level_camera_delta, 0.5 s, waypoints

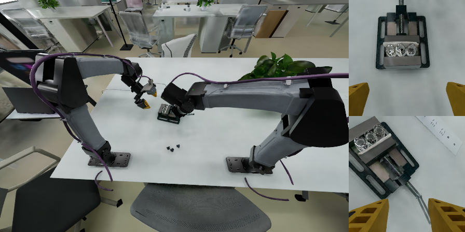R 31 429 331, -6 82 56, 79 -31 53, 43. L -144 443 407, 60 78 -19, -28 -2 -96, 91. Camera 554, -1 83 55, 100 2 0

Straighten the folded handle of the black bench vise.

R551480476501455483495 L535520502502498495501
